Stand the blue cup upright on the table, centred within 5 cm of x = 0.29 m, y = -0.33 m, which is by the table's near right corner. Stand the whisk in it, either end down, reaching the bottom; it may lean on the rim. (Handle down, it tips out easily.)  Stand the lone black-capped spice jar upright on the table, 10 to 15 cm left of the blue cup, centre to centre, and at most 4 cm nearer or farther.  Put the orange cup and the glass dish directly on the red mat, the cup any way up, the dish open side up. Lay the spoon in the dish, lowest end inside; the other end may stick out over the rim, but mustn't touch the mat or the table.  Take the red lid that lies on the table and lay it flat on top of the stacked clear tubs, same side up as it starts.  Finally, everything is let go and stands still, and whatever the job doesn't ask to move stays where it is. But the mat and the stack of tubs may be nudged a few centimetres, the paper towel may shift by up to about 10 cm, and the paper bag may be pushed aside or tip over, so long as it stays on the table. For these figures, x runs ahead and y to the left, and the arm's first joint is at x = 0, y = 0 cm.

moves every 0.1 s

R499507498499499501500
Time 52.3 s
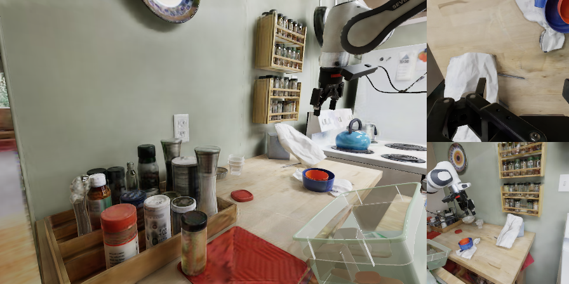C511 R605514448510595529414523455087e668426335

R498513495497498502500
R496525491493497504500
R494534488490495506500
R492542486488493507500
R491545486488492508500
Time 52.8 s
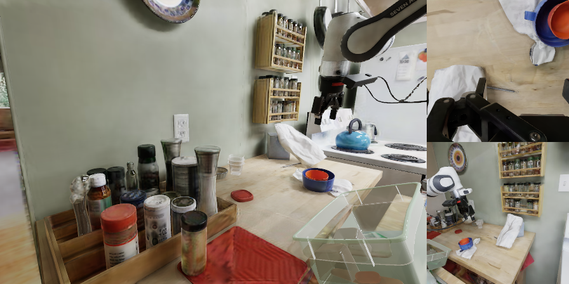C511 R604524444505598521415515450087e668424338

R491546485487492508460
R491546485487492508460
R491544487486492509460
R491539489487492508460
R492532492489493507460
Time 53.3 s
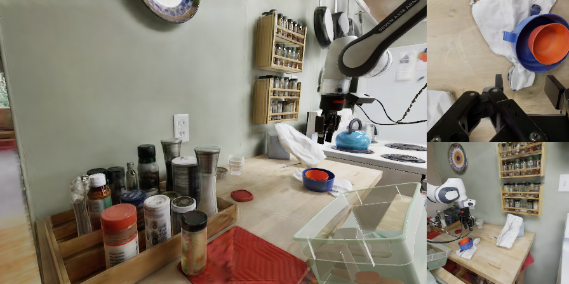C511 R603540438495600505419499442048e667421349

R492527494490494507468
R493522496491495506478
R494518497493495506489
R494515499494496505500
R494511500495496504500
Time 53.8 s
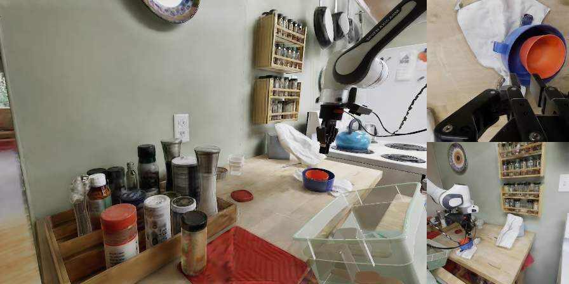C511 R602548436490599494422488438021e665419358

R494510501496497504500
R493509502496497504500
R493508503496497504500
R494507504496497504500
R494504505498498503500
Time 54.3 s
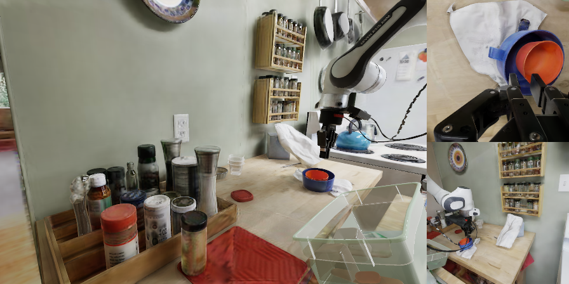C511 R601552435487599488424483437021e663418362

R494501506499499502500
R494499506
R494498505
R494498505
R494498505
R494498505
R495498505
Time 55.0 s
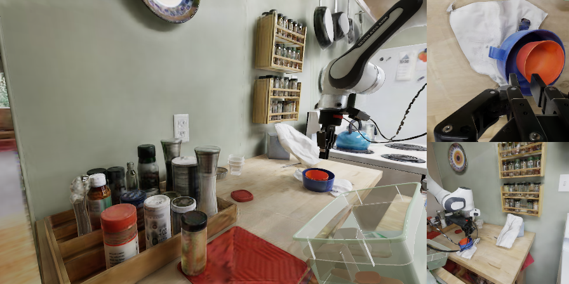C511 R601553435487598488424482437021e662418363

R495499505
R496499504
R496499504
R497499503
R497499503
R497499503
R497499503
R497499503
R497500503
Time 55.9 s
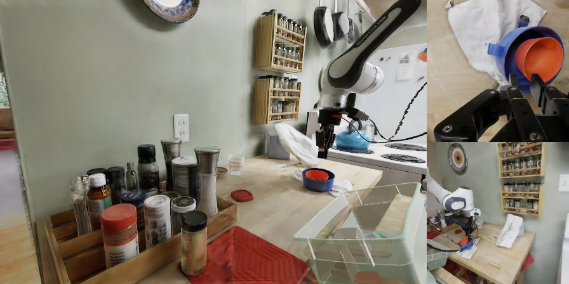C511 R600552436486598488425482437021e662418364

R498500502
hold
hold
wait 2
R499504497502500499500
R498509493503500497500
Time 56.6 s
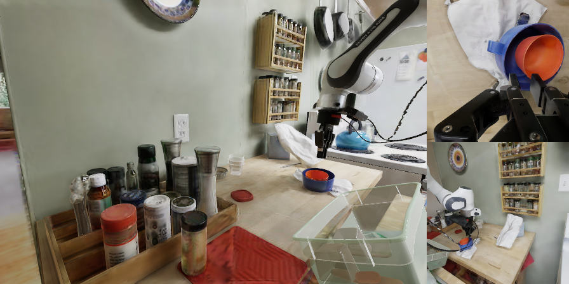C511 R600552436486598488425482436021e661418364

R496518486507500494500
R496525480510500491500
R499522482508501492500
R501523485507501493500
R504522492506502494500
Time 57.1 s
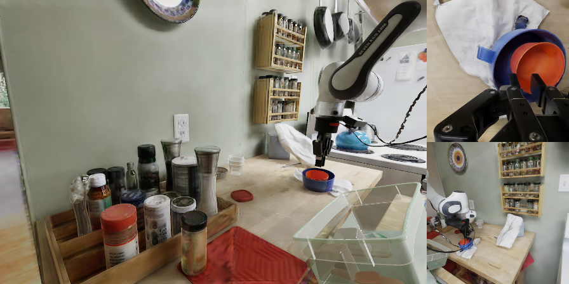C511 R597559432492600496425491434021e657417366

R505519495505502495500
R505518497504502496500
R506517499502502497500
R506515500502501497500
R506514500502501497500
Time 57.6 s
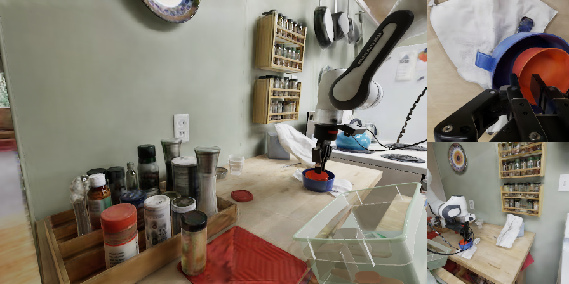C511 R597565431495600498425495434021e652417370

R505511500
R505510499
R504510499
R504510500
R504508499
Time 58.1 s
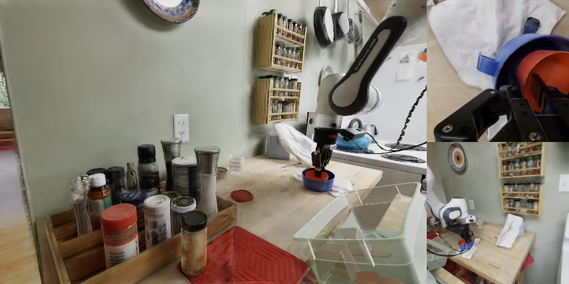C511 R597569432495600499425496434021e648417373

R503506499
R503503498
R502501498
R502500498
R502500499
R502500499
R502500499
R502500499
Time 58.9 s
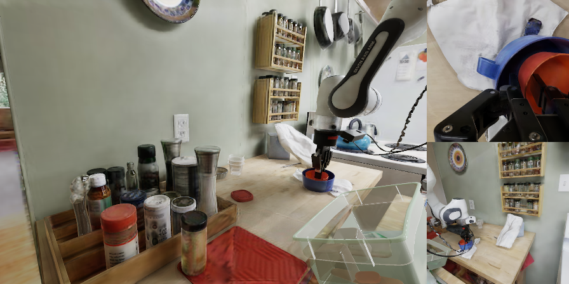C511 R597570432496600499425496434021e647418374

R502500499
R503500499
R503500500500501500478
R504500500500501500478
R503500499500501500481
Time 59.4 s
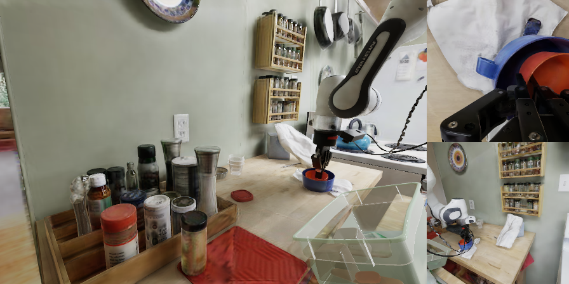C511 R597570432497600500424497435007e647418374

R503500499500501500492
R503500499500500500495
R503500499500500500495
R503500499500500500495
R503500499
R503500499
R503500499
R502500499
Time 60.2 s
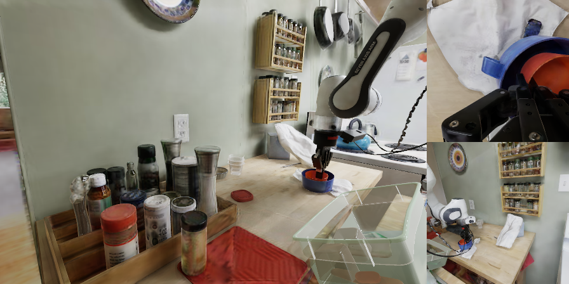C511 R598570431497600500424497435005e647417374

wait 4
R501492499
R501485499
R501472499
R501460498
R501451498
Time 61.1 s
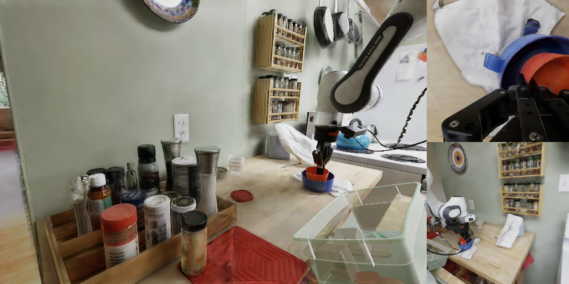C511 R598565432497600500424497435005e652417369

R500445498
R495443493499498501495
R491442487498496501495
R483451477498494501495
R476460469498493501495
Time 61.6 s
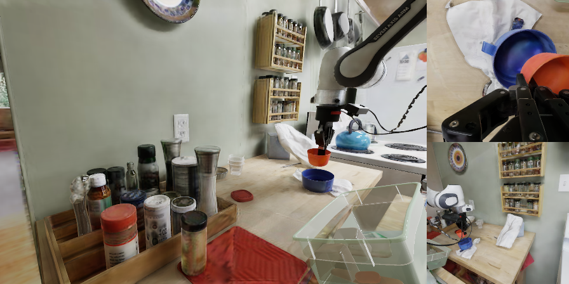C511 R596547429496600500427497432005e665419355

R477474470497494501495
R472483465496495501495
R469488462495496502495
R474491469495497501495
R471493466495497501495
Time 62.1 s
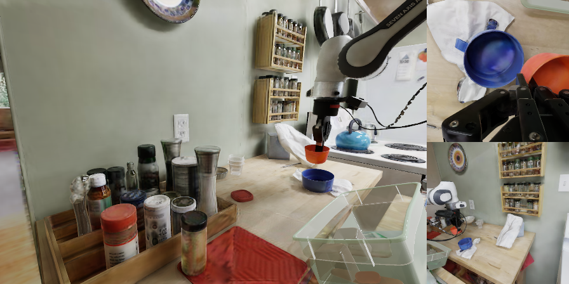C511 R588543420496600500432497427005e669421351

R469494463495497501495
R473494469495498501495
R471497466495497501495
R468499463495497501495
R472499469495498501495
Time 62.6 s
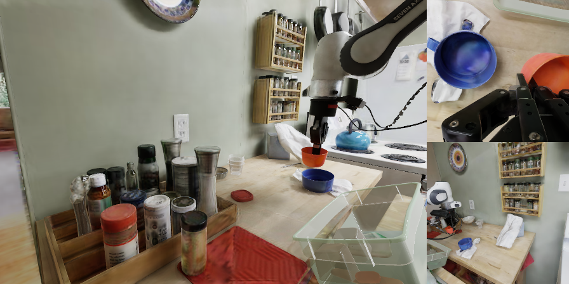C511 R581543410496600498435496424005e669421352

R469501466495497501495
R465503464495497501495
R469502471495498501495
R467504467495497501495
R464505464495496501495
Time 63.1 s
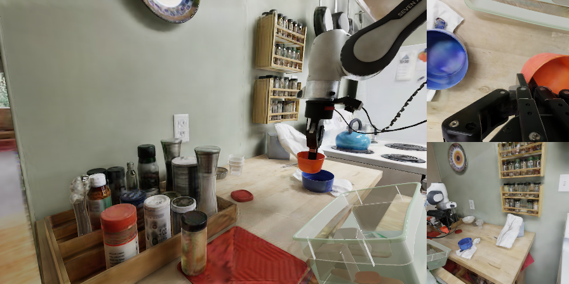C511 R573545401495600497438495422005e667420354

R469504470495497501495
R467505466495497501495
R464505463495497501495
R469504469495498501495
R467505465495497501495
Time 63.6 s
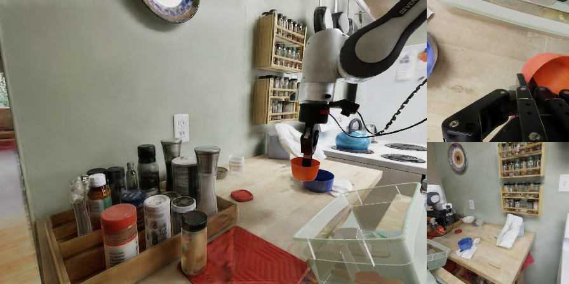C511 R565547391495600495442493419005e661418357

R465506462495496501495
R470504468495497501495
R467505464495497501495
R465506462495497501495
R470504467495498500495
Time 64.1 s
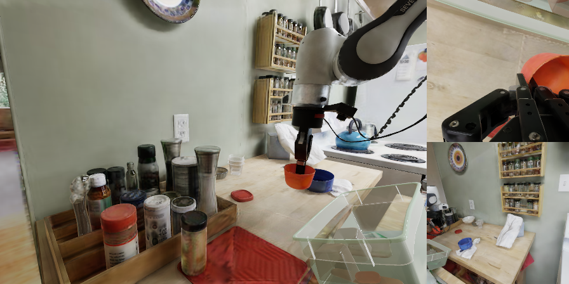C511 R556549382494600494447492416005e654417360

R468506464495497500495
R465506461494497500495
R470505467495498500495
R468506463495497500495
R466507460495497500495
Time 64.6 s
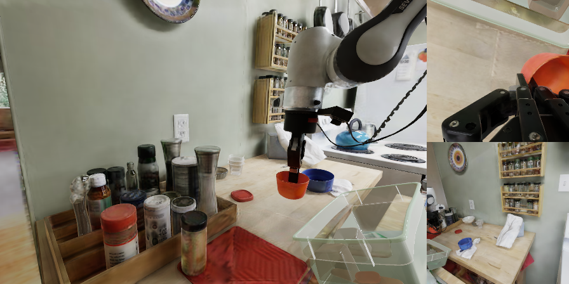C511 R548551373494600492451490413005e647417362

R471506466495498500495
R469507463495497500495
R467508461495497500495
R472506468496498500495
R469507464496497500495
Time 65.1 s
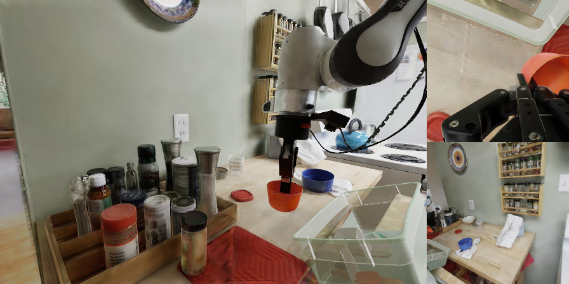C511 R540553363493599489455487412005e638418364

R467508462496496500495
R472506469497497500495
R470508466497497499495
R468509463497497499495
R473507469497498499495
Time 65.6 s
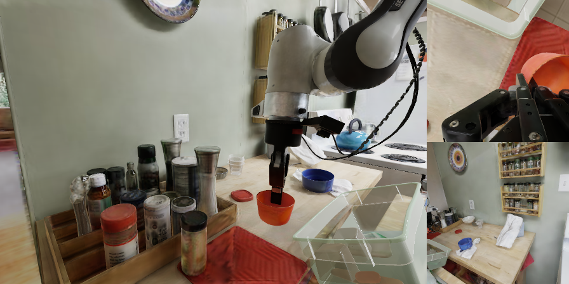C511 R531555353493599487459486410005e630420366

R470508465497498499495
R468509463498497499495
R473508469
R471511465498498500495
R468513463497498500495
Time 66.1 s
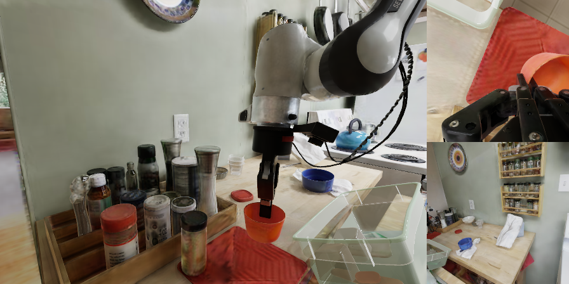C511 R523557344493599486462485409005e621423368

R473511469
R473515468497498499495
R474517470498498499495
R474518471498497499495
R479515476
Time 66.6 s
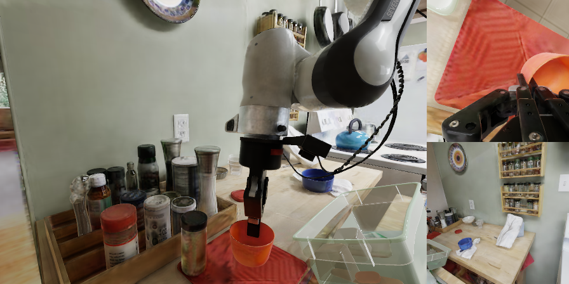C511 R516561335493598484465483408005e612428369

R484517483
R489518489
R491519491499499499495
R493518492
R493516493
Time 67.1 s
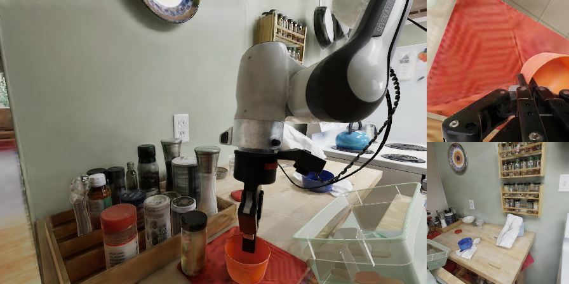C511 R514567333494598483466481408005e606431369

R494514495
R494513496
R495512496
R495511496
R495509496
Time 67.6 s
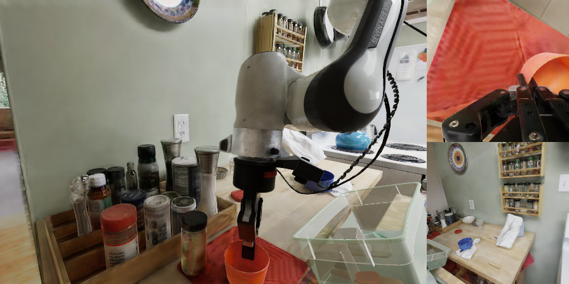C511 R514570333494598482466481408005e604432370

R495506496
R495505495
R495504495
R495503495
R495503495
R495503496
R495504496
R495504496
R495504495
R495504495
R495504495
R495504495
R495504496501499500517
